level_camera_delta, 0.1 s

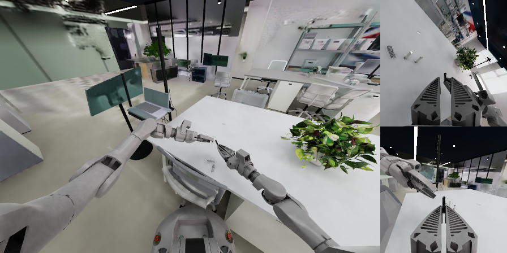R 193 543 468, -45 17 88, 88 -8 46, 9. L 130 507 493, 91 39 14, 41 -78 -47, 33. Base. Camera 666, 0 62 78, 100 0 0

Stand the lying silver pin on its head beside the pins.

R500500500500500500491 L503501500 B500500500
